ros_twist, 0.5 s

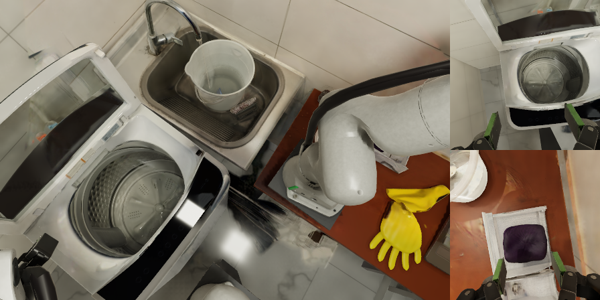R -187 -576 76, 29 6 -96, 2 -100 -6, 66. L 349 310 521, 50 2 -87, -1 -100 -3, 88. Camera 98 56 1052, 17 -23 -96, -80 -60 0

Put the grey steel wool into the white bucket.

right_twist: {linear: {x: 0.134, y: 0.026, z: 0.028}, angular: {x: -0.22, y: 0.24, z: 0.80}}
right_gripper: {position: 0.088}
left_twist: {linear: {x: 0.000, y: 0.000, z: 0.000}, angular: {x: 0.00, y: 0.00, z: 0.00}}
left_gripper: {position: 0.088}
